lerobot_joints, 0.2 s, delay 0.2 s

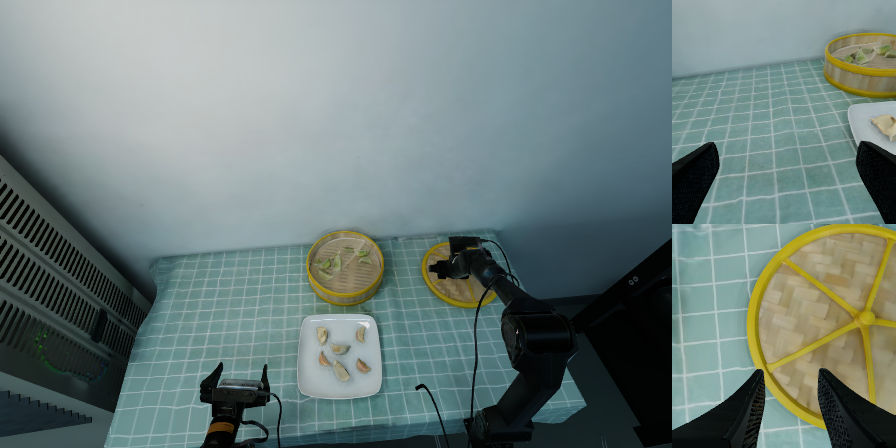R joints -5 101 -66 -2 33 5, 415 -321 101, 42 -4 -91, -13 -99 -2, 38. L joints -5 -1 0 -8 23 11, 172 272 152, 94 -10 -34, -14 -99 -9, 99. Camera -87 51 953, 65 -4 -75, -10 -99 -3
{"right_j1.pos": -5.2, "right_j2.pos": 101.1, "right_j3.pos": -65.7, "right_j4.pos": -2.0, "right_j5.pos": 33.4, "right_j6.pos": 5.3, "right_grip.pos": 38, "left_j1.pos": -4.6, "left_j2.pos": -0.8, "left_j3.pos": 0.1, "left_j4.pos": -8.1, "left_j5.pos": 23.5, "left_j6.pos": 10.8, "left_grip.pos": 100}

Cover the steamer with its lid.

{"right_j1.pos": -11.3, "right_j2.pos": 104.2, "right_j3.pos": -69.1, "right_j4.pos": -0.6, "right_j5.pos": 31.5, "right_j6.pos": 1.1, "right_grip.pos": 37, "left_j1.pos": -4.6, "left_j2.pos": -0.8, "left_j3.pos": 0.1, "left_j4.pos": -8.1, "left_j5.pos": 23.5, "left_j6.pos": 10.8, "left_grip.pos": 100}
